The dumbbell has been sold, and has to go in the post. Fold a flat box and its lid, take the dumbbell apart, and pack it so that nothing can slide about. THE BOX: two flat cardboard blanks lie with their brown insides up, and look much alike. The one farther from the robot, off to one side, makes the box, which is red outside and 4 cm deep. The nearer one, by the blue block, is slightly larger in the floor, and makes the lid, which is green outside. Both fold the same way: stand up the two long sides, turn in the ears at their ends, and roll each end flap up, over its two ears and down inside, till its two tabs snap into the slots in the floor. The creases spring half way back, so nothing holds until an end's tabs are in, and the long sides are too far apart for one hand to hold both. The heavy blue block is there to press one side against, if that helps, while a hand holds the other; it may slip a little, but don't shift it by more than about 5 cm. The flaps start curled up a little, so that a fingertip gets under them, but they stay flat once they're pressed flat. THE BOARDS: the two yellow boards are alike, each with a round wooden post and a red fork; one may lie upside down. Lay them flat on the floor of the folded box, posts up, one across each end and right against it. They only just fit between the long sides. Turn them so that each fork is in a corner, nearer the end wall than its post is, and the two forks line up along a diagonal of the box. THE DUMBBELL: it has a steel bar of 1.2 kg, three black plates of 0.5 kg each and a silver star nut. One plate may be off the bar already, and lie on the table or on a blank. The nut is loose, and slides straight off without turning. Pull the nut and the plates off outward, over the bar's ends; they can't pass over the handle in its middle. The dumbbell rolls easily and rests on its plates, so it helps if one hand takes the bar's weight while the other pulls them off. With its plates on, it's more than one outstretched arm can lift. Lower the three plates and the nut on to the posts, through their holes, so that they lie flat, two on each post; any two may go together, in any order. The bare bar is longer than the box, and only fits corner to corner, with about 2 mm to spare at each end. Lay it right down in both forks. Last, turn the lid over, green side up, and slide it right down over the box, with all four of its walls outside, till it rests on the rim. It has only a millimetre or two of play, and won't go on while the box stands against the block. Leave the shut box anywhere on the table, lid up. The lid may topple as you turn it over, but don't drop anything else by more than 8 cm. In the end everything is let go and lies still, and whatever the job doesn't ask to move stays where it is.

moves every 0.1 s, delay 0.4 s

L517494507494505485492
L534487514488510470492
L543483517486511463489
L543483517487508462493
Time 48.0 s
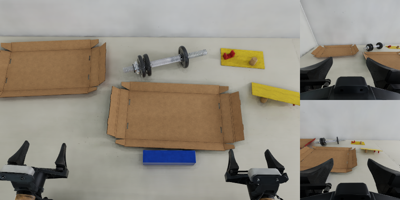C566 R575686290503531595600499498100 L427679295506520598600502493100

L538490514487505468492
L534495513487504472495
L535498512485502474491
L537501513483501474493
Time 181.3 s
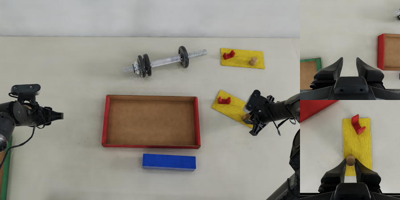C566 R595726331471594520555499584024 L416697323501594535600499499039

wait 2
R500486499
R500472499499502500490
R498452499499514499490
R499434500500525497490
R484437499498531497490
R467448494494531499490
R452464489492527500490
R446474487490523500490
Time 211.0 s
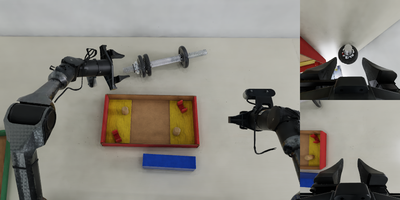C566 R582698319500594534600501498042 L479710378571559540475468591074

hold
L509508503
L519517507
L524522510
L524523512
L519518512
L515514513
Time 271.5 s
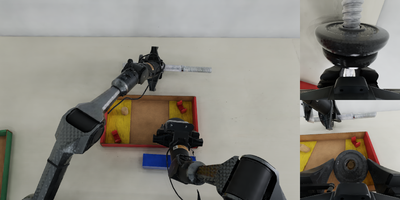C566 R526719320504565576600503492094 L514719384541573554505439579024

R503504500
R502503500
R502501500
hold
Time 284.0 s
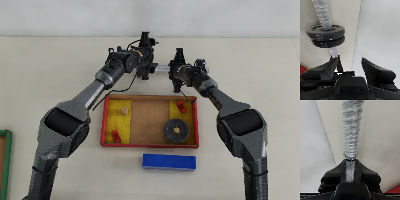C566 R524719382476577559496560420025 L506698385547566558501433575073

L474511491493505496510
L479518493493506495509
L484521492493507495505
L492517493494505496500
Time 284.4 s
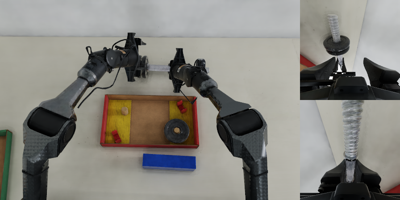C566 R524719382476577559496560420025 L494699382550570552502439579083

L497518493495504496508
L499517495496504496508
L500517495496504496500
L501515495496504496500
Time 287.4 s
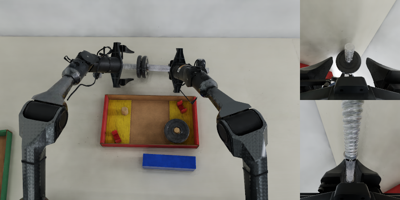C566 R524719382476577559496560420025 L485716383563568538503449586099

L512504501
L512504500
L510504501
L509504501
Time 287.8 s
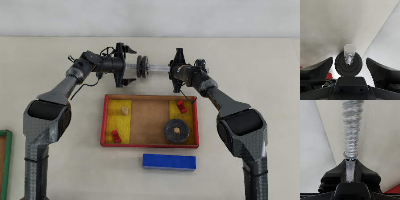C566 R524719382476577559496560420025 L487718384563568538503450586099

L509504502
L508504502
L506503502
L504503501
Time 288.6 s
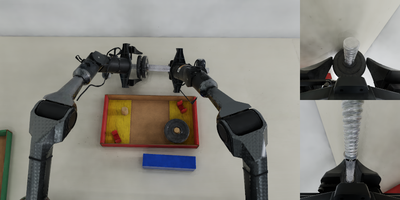C566 R524719382476577559496560420025 L493719384564568537503450587099

L501501501501499501460
L501501502
L501501501
hold
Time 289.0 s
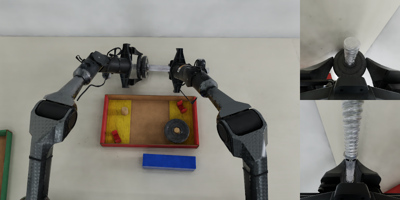C566 R524719382476577559495560420025 L493719384564568536503450587094

hold
hold
hold
hold
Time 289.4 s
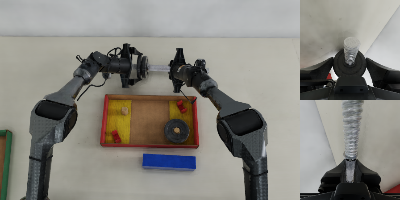C566 R524719382476577559495560420025 L493719384563568537503450587094

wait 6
L500497501
L500493500
L500490500
L500488500
L499489500
L499489500
L492489500
L486489500
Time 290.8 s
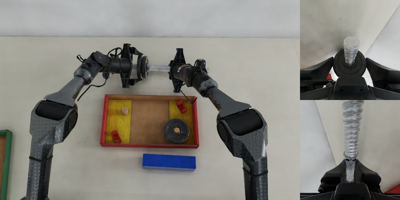C566 R524719382476577559495560420025 L493719384562569537504450587094

L481489500
L480489500
L478489501
L479489502
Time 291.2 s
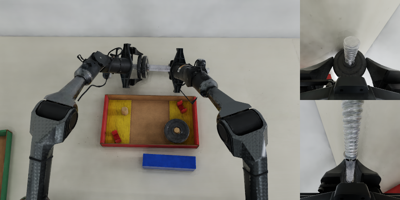C566 R524719382476577559496560420025 L493719383562569537504450587094

L478489503
L477489503
L476489503
L475488504
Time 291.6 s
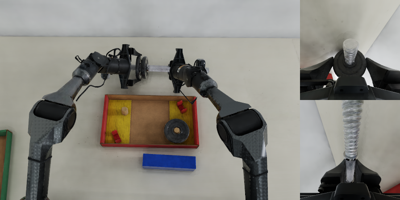C566 R524720382476577559496560420025 L491719383562569537504450587094

L475488504
L478489504
L480488504
L481488505
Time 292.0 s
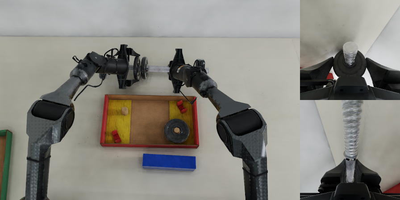C566 R524720382475577558497560420025 L490719382563569536505451587094

L481489505
L481488505
L482488505
R501498501 L485489505
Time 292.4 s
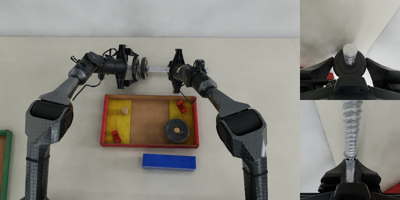C566 R524720382475577558497559420025 L489719382563569535505451587094

R502498501 L487489506
R503498502 L491490507
R504498502 L495490507
R504498502 L498491506503499500490
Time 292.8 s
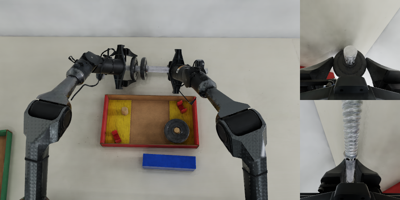C566 R523720381475577558497559420025 L487719382563569534505452587094

R504498502 L502491505
R503498502 L507492503
R502498502 L508492502
R501498501 L508492502
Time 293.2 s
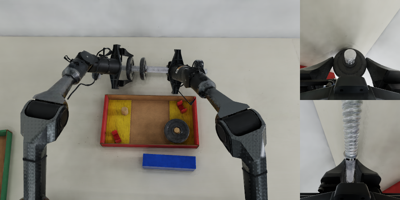C566 R523720381475577558496559419025 L483719382563570534505452588094

R499498501 L508493501
R497498500 L508493500
R497498500 L507494500
R497498500 L506494500
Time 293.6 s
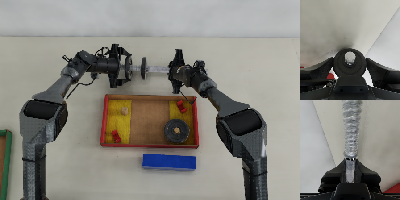C566 R524720381476578558495559419025 L481719383562570536504452587094

R497498500 L504494501
R497498500 L504495501
R497499499 L503496501
R496499499 L503496500
R496499499 L503496500
R497499499 L502496500
R498499499 L502497500
L502497500
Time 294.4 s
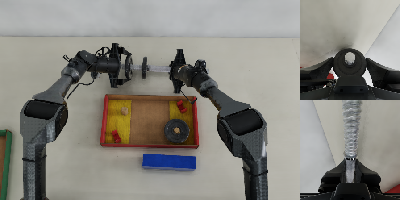C566 R525720382476577558495559420025 L482719383562570536505451587094

L502497500
L502497500
L502497500
L502497500
L502498500
L501498500
L501498500
L501498500
L501498500
L501498500
L501498500
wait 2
L501496500
L501494500
L492494500
L484494501
L476494502
L471495501
R501502500 L473497501
R504503501 L471499502
R505503502 L470499504500497501490
R507503502 L468500505500496501490
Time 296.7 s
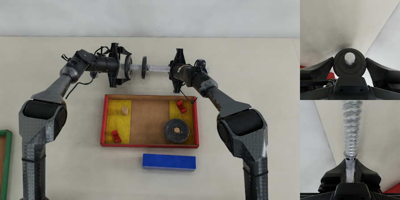C566 R524719382475577559495560420025 L481718383563569535506451587094

R508503502 L469500506500496502490
R508503503 L467500507501495502490
R508502503 L465501508501495502490
R508502503 L462501508501494502490
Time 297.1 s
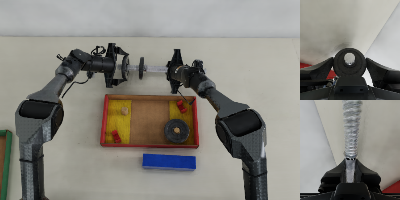C566 R521719381474577559495560420025 L479717382565569533508451587094

R508503502 L460502508501494502490
R508503501 L457503509501494503490
R507504501 L456504509500494503490
R508504501 L457504510501493503490
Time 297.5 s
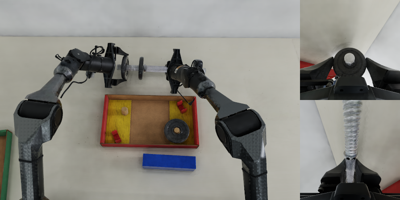C566 R521719381474577559496560420025 L478716381565569532508452587094

R508504501 L458505511501493504490
R508503501 L459505512501492504490
R508503501 L459505512501492504490
R507503501 L460505512501492504490
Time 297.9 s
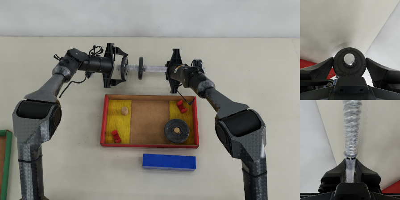C566 R521719381474576559497560420025 L478715380567568530509452587094

R507503501 L460505512501492504490
R507503501 L460505512501492504490
R507503501 L461505512501492504490
R507503501 L462505512501492504490
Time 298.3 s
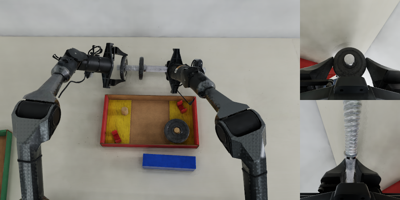C566 R521719381474576559497560420025 L477715380567568530510452587094

R507503501 L462505512501492504490
R507503501 L462505512501492504490
R507503501 L462505512501492504490
R507503501 L462505512501492503490
R507503501 L462505512501492503490
R507503501 L462505512501492504490
R507503501 L462506512501492504490
R508503501 L462505512501492503490
R508503501 L500500500500500500490
R507503501
R508503501 L497501501
R506503501 L494501501
R503502500 L492501502
R501502500 L490502502
L489502502
L489502502
L489502502
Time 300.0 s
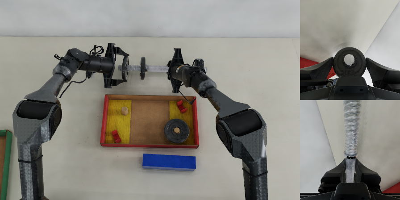C566 R523719382475577559497560420025 L479715380568568530510452587094

R500502499 L491504503500497502490
R500503500 L492506503500496503490
R500504500 L493508503500495504490
R500506500 L494510504500494505490
R500505500 L495511504500493505490
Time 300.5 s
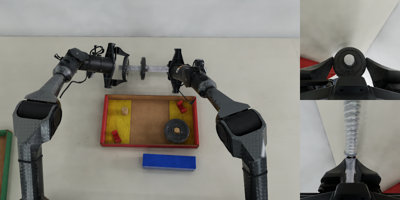C566 R523719382475577559497560420025 L479715380568568529510452587094

R496503500 L498512503500493505490
R491500499 L502512502500493505490
R485497499503496501490 L505513501499494505490
R480496498503495500490 L507515498498496503490
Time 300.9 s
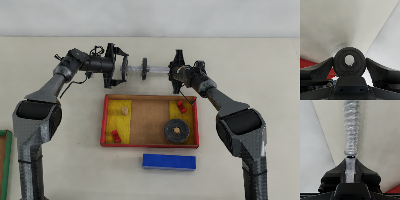C566 R525722382476578558495558419025 L478716380565569532509451587094

R477495497502496501490 L510521492496499502490
R477496496501497502490 L512534484492502503490
R477496496501497502490 L513540481490503503490
R477496496501497502490 L513541481490503503490
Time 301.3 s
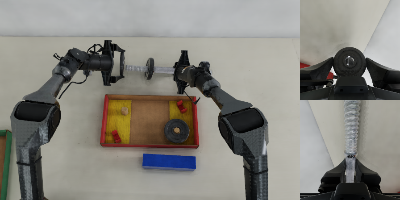C566 R529724382478579558494558419025 L475712385560569541503446584094

R479496496501497502490 L512541481490504503490
R481496497501498502490 L511537482491503503490
R482496497501498502490 L509529485493503502490
R486497498 L506515491496502501490
